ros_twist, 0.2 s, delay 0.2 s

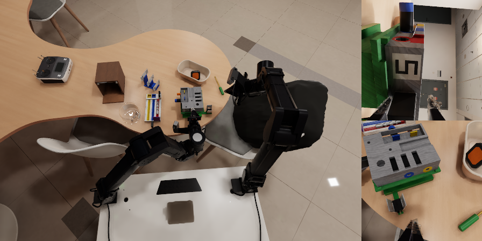R 395 -252 170, 32 70 -64, 91 -42 0, 0. L 340 -93 89, 100 -1 -4, 4 3 100, 34. Camera -139 -7 927, 47 -2 -88, -7 -100 -1

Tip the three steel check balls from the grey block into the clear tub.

right_twist: {linear: {x: 0.000, y: 0.000, z: 0.000}, angular: {x: 0.00, y: 0.00, z: 0.00}}
right_gripper: {position: 0.000}
left_twist: {linear: {x: 0.003, y: 0.003, z: 0.003}, angular: {x: 0.00, y: 0.00, z: 0.00}}
left_gripper: {position: 0.034}
